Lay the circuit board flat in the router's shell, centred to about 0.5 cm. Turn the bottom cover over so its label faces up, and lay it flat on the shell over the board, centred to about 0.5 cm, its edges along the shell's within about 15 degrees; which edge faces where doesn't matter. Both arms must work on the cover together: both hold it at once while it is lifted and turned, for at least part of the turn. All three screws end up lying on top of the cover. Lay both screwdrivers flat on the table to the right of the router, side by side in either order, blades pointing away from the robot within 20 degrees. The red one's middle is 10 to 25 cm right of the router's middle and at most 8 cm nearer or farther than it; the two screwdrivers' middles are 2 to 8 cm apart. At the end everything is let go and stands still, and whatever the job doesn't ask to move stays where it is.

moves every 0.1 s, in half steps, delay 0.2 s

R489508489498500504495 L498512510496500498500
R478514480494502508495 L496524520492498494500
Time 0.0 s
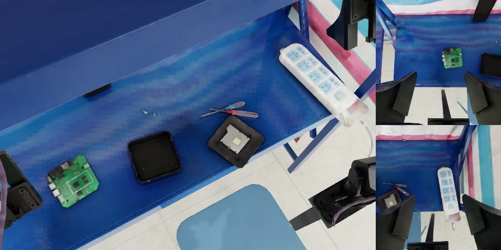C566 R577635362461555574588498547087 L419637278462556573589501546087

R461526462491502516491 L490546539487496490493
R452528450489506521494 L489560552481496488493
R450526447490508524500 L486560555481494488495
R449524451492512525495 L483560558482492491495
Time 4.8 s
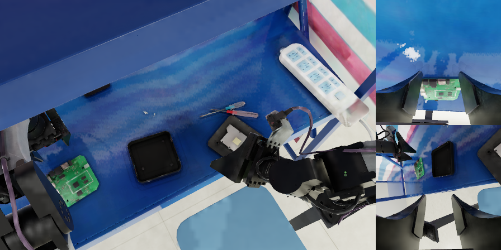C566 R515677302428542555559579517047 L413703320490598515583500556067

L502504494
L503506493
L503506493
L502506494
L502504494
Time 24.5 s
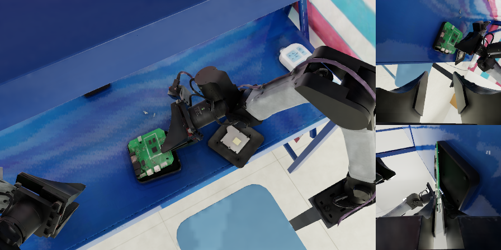C566 R483699318413537468535593512008 L442671283522569569542430557046

R509470493
R499470497506498511493
R494476500508498512493
R491478501508498512493
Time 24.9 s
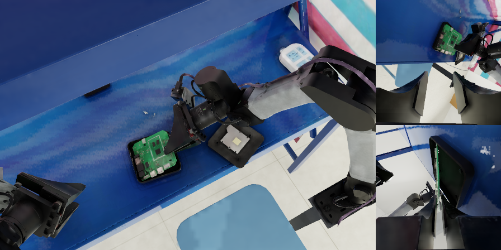C566 R485700317415541468541591509008 L442671283522569569542430557046

R491482501507498514493
R491488501507498514493
R493490501508498512493
R494496500506498511493
R494500500506498511493
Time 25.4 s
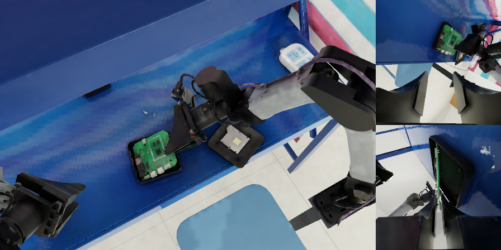C566 R485700317415541468540591509008 L442671283522569569542430557046

R494500500506498511493
R494500500507498509493
R496496500505500509493
R496496500505500509493
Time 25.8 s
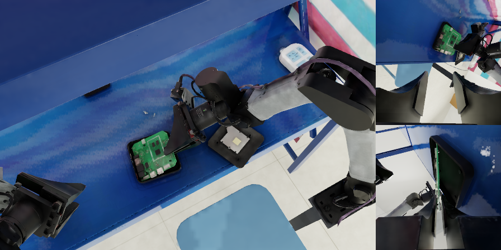C566 R484701317414540467539592510008 L442671283522569569542430557046

R496496500506500507493
R496496500506500507493
R496496500504500506493
R496496500504500506493
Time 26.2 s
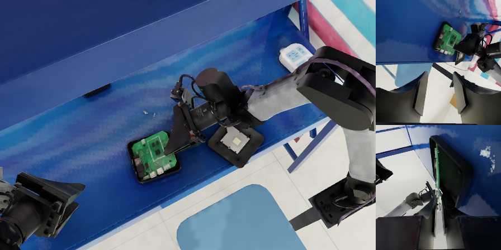C566 R484701317414539468538592510008 L442671283522569569542430557046

R496496500
R497494501
R497494501
R497494501
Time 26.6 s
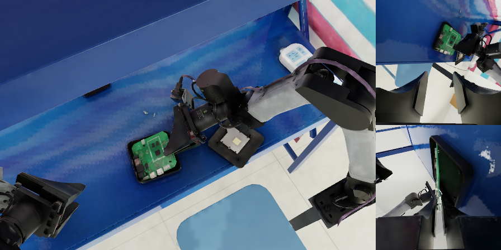C566 R484701317413538468537592511008 L442671283522569569542430557046

R497494501
R497494501
R497494501
R497494503
R499494502
R497494503
R499494502
R499494502
R499494502
R497494501
R497494501
R499494502
R499496502
R497494501
R499496502
R497496503
R497494503502498501493
R494496504
R491496505502496501493
R491496505
R491496507
R491498505
R491498505
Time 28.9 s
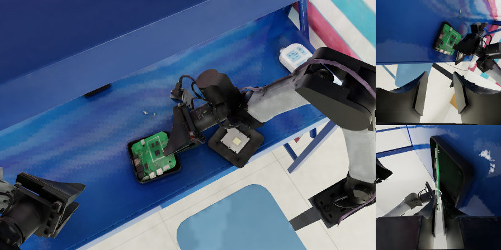C566 R484701317413538468537592511008 L442671283522569569542430557046

R491498505
R491498505
R494498504
hold
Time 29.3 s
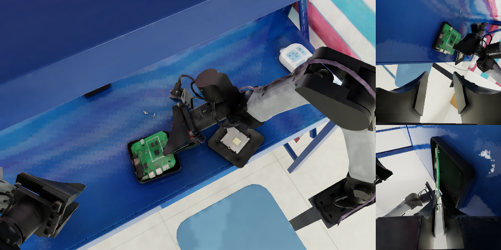C566 R483701317413538468537592511008 L442671283522569569542430557046

hold
hold
hold
R500500500499498502514
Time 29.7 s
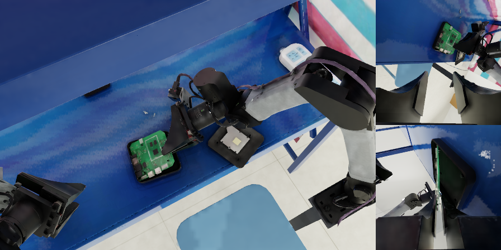C566 R483701318414539468537592512008 L442671283522569569542430557046

R500498500499498502510
R500498500499498502508
R498488499
R496484500502498505500
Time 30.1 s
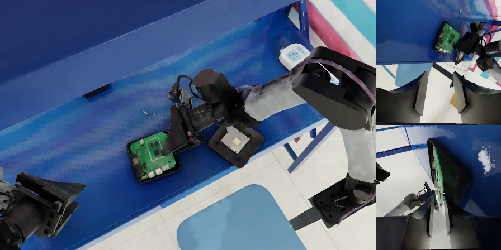C566 R483703317415540467539591511018 L442671283522569569542430557046

R496484500502498505500
R496486500503498503508
R496488500504498502508
R497494501507500488506
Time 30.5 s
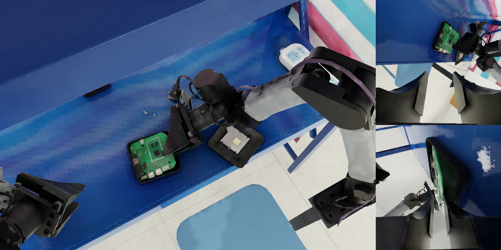C566 R483702317415540466538592511020 L442671283522569569542430557046

R499500502510500476500
R510502506511502472500
R523500507511502474500
R537500511508504482500
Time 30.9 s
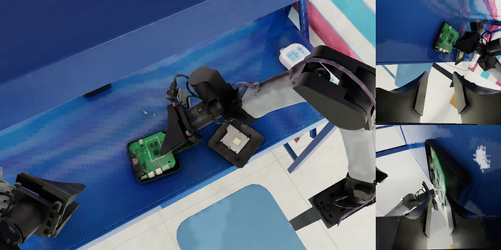C566 R482703318418546466544589514025 L442671283522569569542430557046

R545500516507504488500
R547496517506504492500
R554496520505504493500
R547500511502504494500
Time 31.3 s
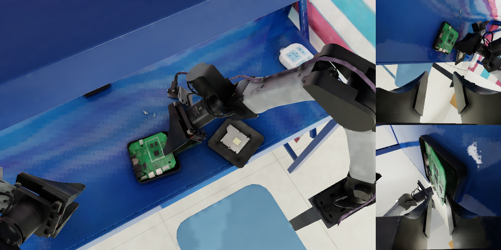C566 R486702319421551467548586517025 L442671283522569569542430557046

R539504501500502494500
R531488493501498492500
R529470493503496488500
R530438495509494484500
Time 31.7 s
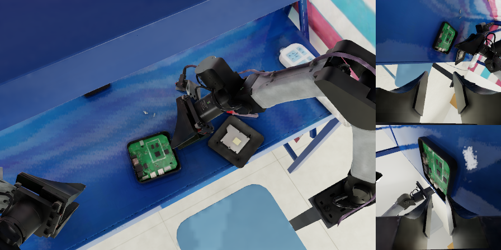C566 R490701321421553469550585518025 L442671283522569569542430557046

R525412502514492482500
R520426504515494485500
R523458501511498483500
R530502495504500480500
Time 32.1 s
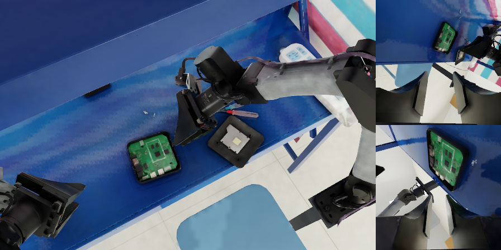C566 R491688322424556468550583526025 L442671283522569569542430557046

R528518496499502480500
R520512499501504487500
R510506502503504493500
R507504503504504495500
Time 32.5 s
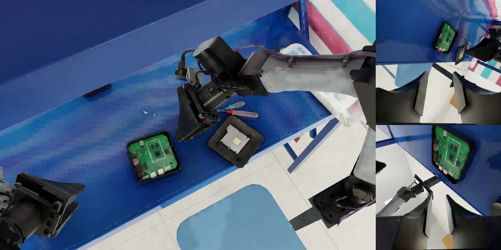C566 R493688321427561467554580527025 L442671283522569569542430557046

R507504503502504494500
R507502503502504494500
R506500500
R504496500
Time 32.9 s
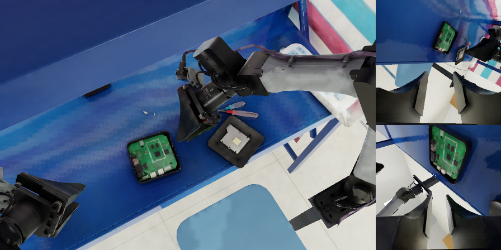C566 R494689321428562469556578527025 L442671283522569569542430557046

R503494499
hold
hold
hold
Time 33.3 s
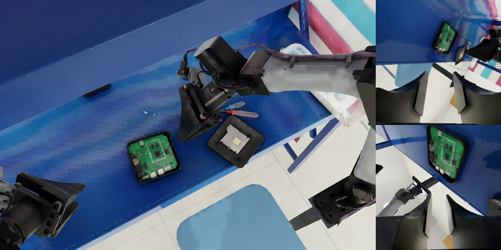C566 R494688322428563470557578527025 L442671283522569569542430557046

R501504498
hold
R501504498
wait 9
R512504503503498497500 L516502504503500499500
R521502507508496492500 L529504508
R540502512512492486492 L556510517505500498500
R555500518519488480492 L576516521507500499500
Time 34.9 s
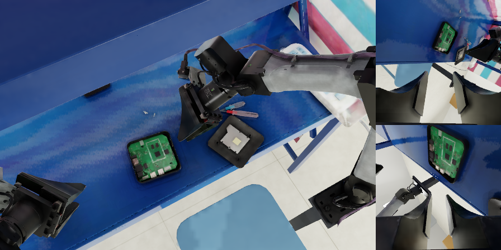C566 R495688321429564470558577527025 L443671284523569569541429558046

R558492526523486481495 L575516522509496499500
R558482533527484481495 L569514526510492502500
R559480531529484482500 L565512531510490502500
R564484529530482480500 L566512534513488501500
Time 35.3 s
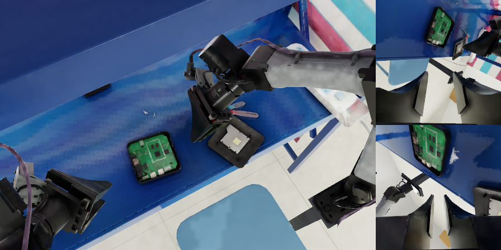C566 R503690323438573471564568535017 L457674286528567569541427555046

R552486521524486484500 L539506531510486502500
R553486524522486483500 L536506532513484501500
R554486527523486481500 L543506537514484502500
R562484532526484478500 L565512537514488502500
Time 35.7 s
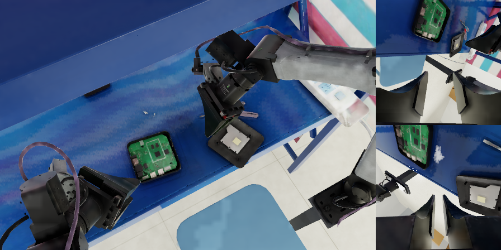C566 R511690326447581475567558546014 L468676289529566569540426554046

R547482528524486484500 L543502533514488502500
R552482526522486483494 L536498539516484502500
R556484527525486482494 L543500542519484501500
R565484531526484478500 L563506541517486501500
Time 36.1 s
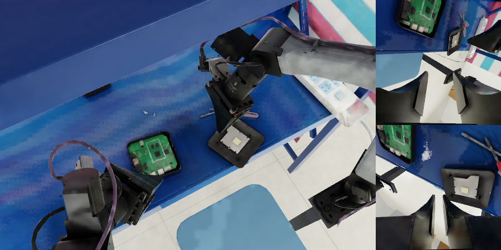C566 R518690329456587480569548555011 L479679291530565570540425552046

R549482527522488483500 L543506537515486500500
R554482527523486481500 L536504543516482498500
R557484530524486479500 L544504544518482499500
R566482534527484477500 L564506544519486497500
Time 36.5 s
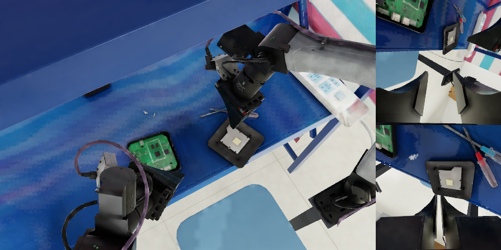C566 R525690331464592486569536562006 L490681294531563572540423550046

R553482528521488481500 L548500537517488496500
R552486526521486481494 L541498543519484497500
R554492527522486479494 L548498546519484495500
R559496529523486475500 L566502545519488495500
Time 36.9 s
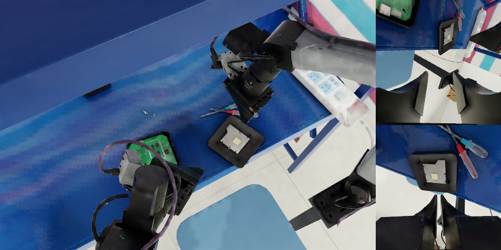C566 R532690334473596493568525569000 L501684297531561573539422549046

R551514530523486475500 L563506556519488495500
R541534526520488473500 L555500570522486494500
R533538520515490478500 L541486569525486493500
R518542520511492483500 L534476570528486490500
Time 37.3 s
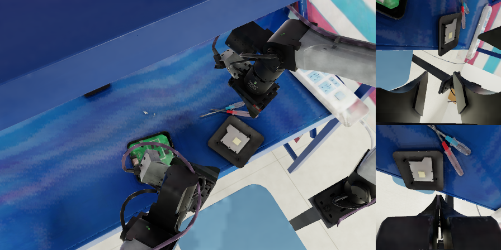C566 R538691338481598501566512574000 L512693299530564571541424550046

R505546519510492487500 L526474567526488489500
R499548517509492489500 L523482566523490492500
R499548513506492490500 L520482556520492493500
R500538511506494492500 L518478551520492493500
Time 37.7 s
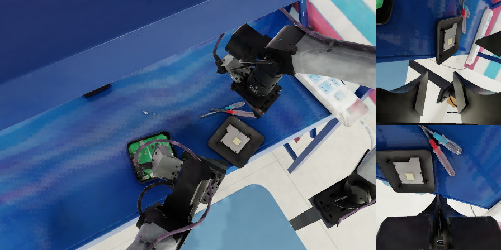C566 R539696339486599505565505576000 L516697306529561574539422549046

R500532511503496493500 L514476545520492493500
R501528507503496493500 L514478540518492494500
R502528505501496492500 L511480537518494494500
R505528504501496492500 L512480535518494494500
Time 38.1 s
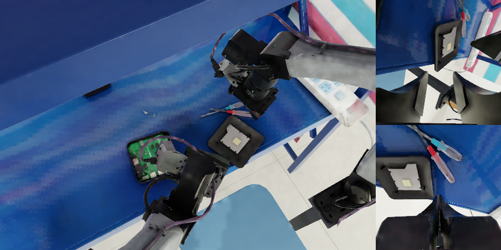C566 R539699340486599506564504576000 L517699309529560575538421548046

R505526504501496492500 L510480532517494496500
R506522502501496492500 L509478530515494495500
R506520502501496492500 L507476529515494495500
R506520502501496492500 L506476526515494495500
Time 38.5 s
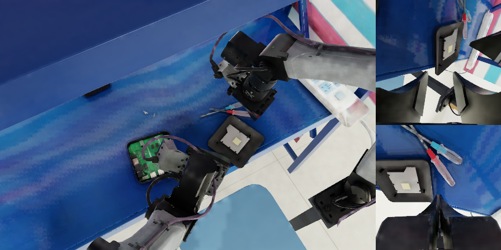C566 R538700341486599506564504576000 L518701310529559575538421548046

R506520500502496490500 L505476524515494495500
R508518501500496489500 L505474524515494495500
R506514500501496492500 L505474524515494495500
R506508502 L504476521514494497500
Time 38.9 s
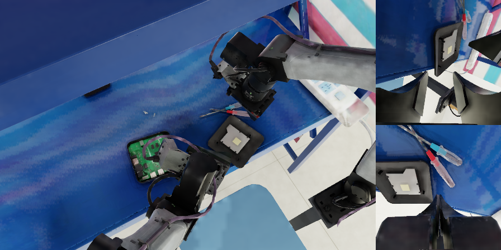C566 R538702341488599507564503577000 L518701311529559575538420547046

L504476521512494496500
L504478517512494496500
L503482514510496498500
L501490509505498498500
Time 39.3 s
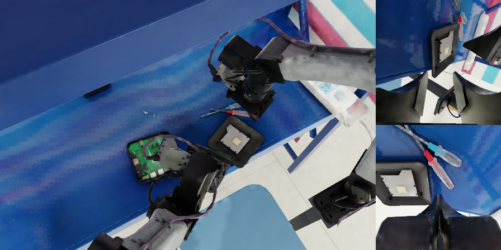C566 R539703341490599507563501578000 L519699313529556578536418545046

L500496504
hold
hold
hold
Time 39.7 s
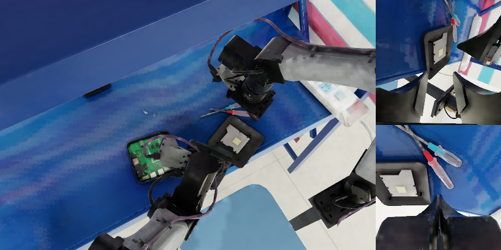C566 R539703341490599507563501578000 L519698314528553580535417543046

hold
R497506497 L500510500
R493512495 L503516503
R492520492 L506524507
R490522492 L507524509
R493520495 L507514509
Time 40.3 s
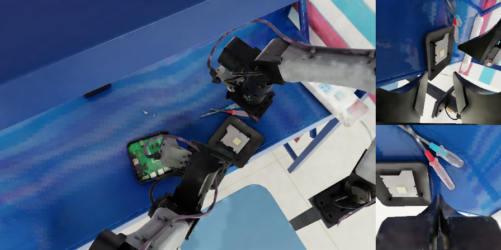C566 R539704340490599507562501578000 L519701314528555579536418544046

R492516499 L505508509
R492514499 L505506509
R494512500 L506504507
R496512498 L504506506
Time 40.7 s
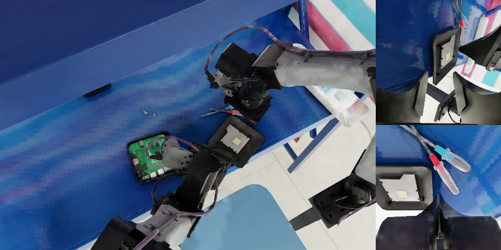C566 R538707339490599507561501579000 L520704315528555579536418544046

R496512498 L503508503
R496514498 L502512501
R496514498 L500516500
R496510500 L499518497
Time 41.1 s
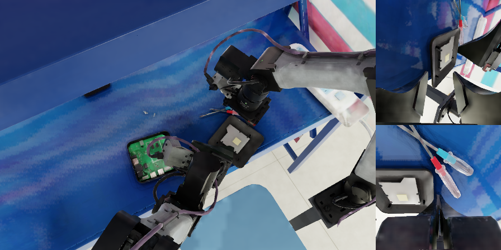C566 R538709339490599507561501580000 L521704317529553580534416543045

R496508500 L498516495
R496508500 L497518492496502505500
R496508500 L495518491496502505500
R496508500 L495518491496502505500
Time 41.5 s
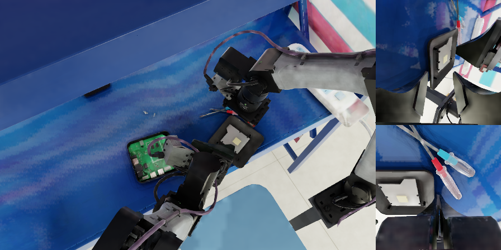C566 R538709339490599507561500579000 L521704317529551581533415542045

R496508500 L496518490494502504500
R496508500 L496518490494502504500
R496508500 L496518490494502504500
R496508500 L496516490494502504500
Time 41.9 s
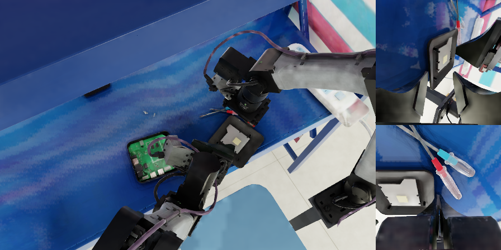C566 R538709339490599507561500579000 L521704317529551581533415541045

R496508500 L496516490494502504500
R496508500 L496516490494502504500
R496508500 L496516490494502504500
R496508500 L496516490494502504500
R496508500 L495516491496502505500
R496508500 L495516491496500505500
R496508500 L495516491496500505500
R496508500 L495516491496500505500
R496508500 L495514491496502505500
R496508500 L495514491496502505500
R496508500 L497514492
R496508500 L496512494
R496508500 L496510494
R496508500 L498510499
R496508500 L501508503
R496508500 L504508512
R497508501 L509506521
R496508500 L514506529
R496508500 L514504529
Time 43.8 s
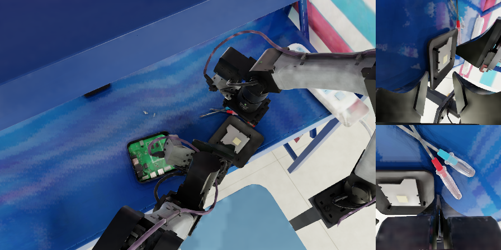C566 R538709339490599507561500579000 L522704318529551581534415540044

R496508500 L511504526
R496508498 L508504523
R496508498 L506504522
R496508498 L506504522494498500500
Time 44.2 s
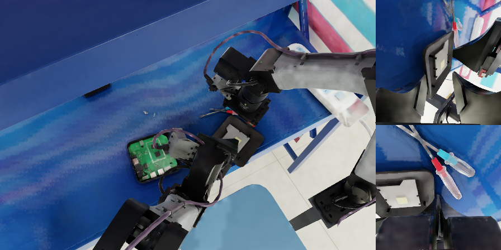C566 R538709339490599507561500579000 L524704322529551581536416540043

R496508498 L506504522494496498500
R496508498 L504502521494496498500
R496508498 L503502519
R496508498 L500502515
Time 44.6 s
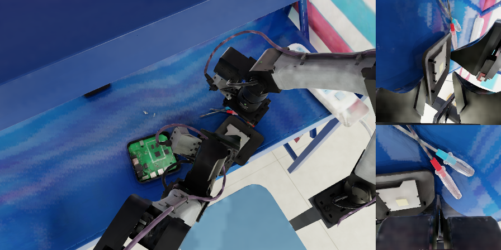C566 R538709339490599508562500578000 L525704324529551581536416540043

R496508498 L497502512
R496508498 L498502510
R496508498 L498502510
R496508498 L498502510
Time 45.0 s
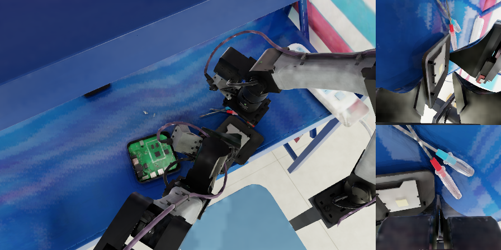C566 R538709339490599508562500578000 L526704325529551581536416540043

R496508498 L497502512
R496508498 L498502510
R496508498 L498502510
R496508498 L498500510496498498486
R496508498 L498498510496496498486
R496508498 L499490513497498497476
R496508498 L502478516500498496485
R496508498 L503468519502498494476
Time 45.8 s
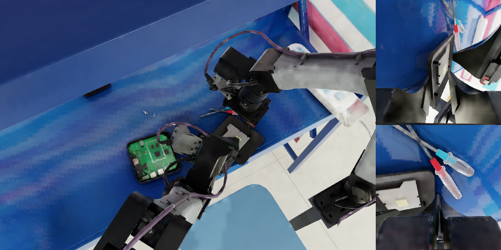C566 R538709339490599508562500578000 L525706324528554579538418543024

R496506498 L505460519504498495479
R499496502 L505454519504496495479
R500484504497500503500 L505446519504496495479
R508460512492502508514 L505436519505498493490
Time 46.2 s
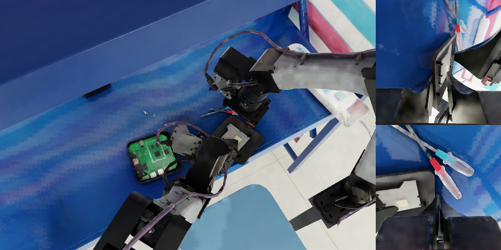C566 R538709339490599508562500578000 L525706324528555579538418544022

R513436521487502512506 L505428519506500492490
R512416535479502524512 L498414521510504487480
R504398538474502532505 L487410521511508485484
R490400535469500539518 L475408520510516480489
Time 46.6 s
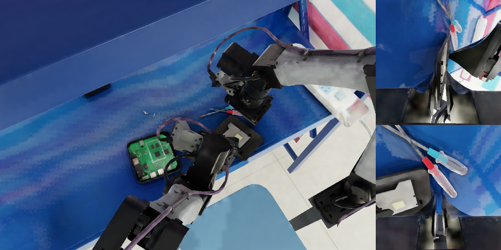C566 R540706343488599504565504576007 L526701325530554579537417542012

R479406526463498543512 L473392523517522475489
R470416520459496546520 L464384530522528468489
R470428516454496544513 L462374534530532463490
R472438510455496542514 L455372540536536459490
